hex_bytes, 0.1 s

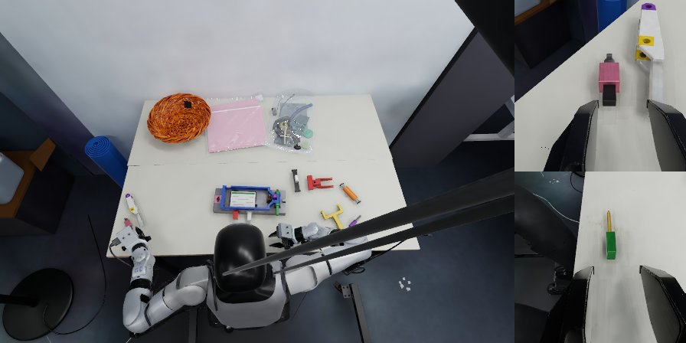R 38 1005 268, -86 51 -5, -6 0 100, 29. L -485 987 300, -56 41 72, 78 -2 62, 30. Camera 1046, -1 87 49, 100 2 0

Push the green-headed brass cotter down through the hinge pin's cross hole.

800800800800800800A4A8008008008008008009F9
